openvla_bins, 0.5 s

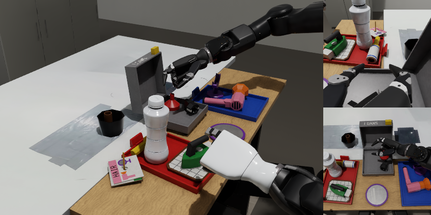R 29 -68 1071, -40 76 -52, -89 -20 40, 41, tips 21 62 204, 17 124 203, 3 68 134, -20 76 137, -43 84 138. L 132 78 782, -12 -15 98, -82 -54 -18, 58, tips 4 76 186, 9 154 181, 20 97 133, 42 104 129, 65 111 125. Camera 578, 1 -88 -48

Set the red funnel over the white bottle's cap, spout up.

134 126 162 138 135 131 91 128 129 128 128 127 128 128 128 128 128 128 128 128 128 128 128 128 128 128 128 128 179 128 128 128 128 128 128 128 128 128 128 128 128 128 128 128
